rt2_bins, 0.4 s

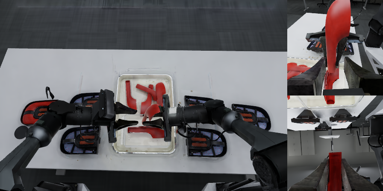R 231 -4 185, -1 94 -33, -100 1 5, 21. L 222 41 238, 9 -92 -38, -99 -10 1, 32. Camera 1 -2 856, 43 1 -90, 0 -100 -2

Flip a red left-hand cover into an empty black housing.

0 128 128 128 128 128 128 255 128 128 128 128 128 128 172
